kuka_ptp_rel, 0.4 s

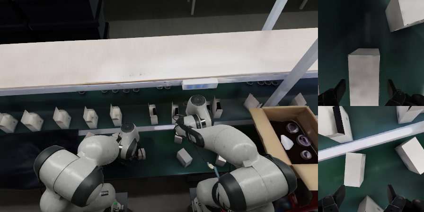R joints 3 -21 10 -156 3 141 26, 400 -224 202, 11 -1 -99, -27 -96 -2, 76. L joints 7 -8 -43 -163 -18 157 -110, 301 117 80, -2 -2 -100, 100 0 -2, 76. Camera -136 -19 1272, 55 -2 -83, -6 -100 -2

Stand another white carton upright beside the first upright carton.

R: PTP_REL {A1 0.01, A2 10.06, A3 1.68, A4 3.69, A5 -1.77, A6 3.22, A7 5.51}
R: GRIP(75.8)
L: PTP_REL {A1 -0.30, A2 0.30, A3 0.35, A4 -0.14, A5 0.84, A6 0.48, A7 -0.49}
L: GRIP(48.3)
